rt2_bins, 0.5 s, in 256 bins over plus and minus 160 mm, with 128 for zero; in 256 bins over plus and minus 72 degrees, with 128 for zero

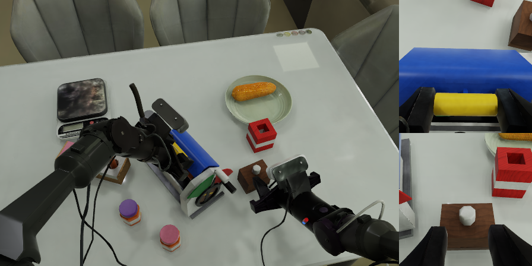R 324 -198 90, 79 23 -57, 28 -96 0, 34. L 395 -8 134, 29 -53 -80, -87 -49 0, 48. Camera 13 7 743, 57 -9 -82, -16 -99 0

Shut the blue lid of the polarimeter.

0 128 128 128 128 128 128 163 115 149 88 128 128 128 161
